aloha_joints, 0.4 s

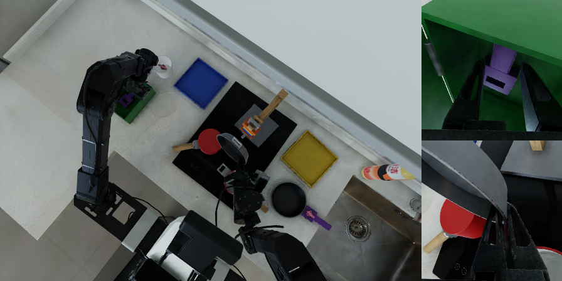R joints 52 115 -34 -72 -23 27, 338 -8 129, 77 47 -44, 24 -84 -48, 4. L joints 17 122 -86 43 19 10, 338 495 33, -21 36 -91, 4 -93 -38, 31. Camera 235 47 900, 14 9 -99, 56 -83 0
[0.294, 2.128, -1.505, 0.743, 0.334, 0.177, 0.31, 0.913, 2.006, -0.598, -1.256, -0.409, 0.469, 0.04]

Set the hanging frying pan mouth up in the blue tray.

[0.272, 2.020, -1.608, 0.934, 0.344, 0.156, 0.30, 0.913, 2.006, -0.598, -1.256, -0.409, 0.469, 0.00]
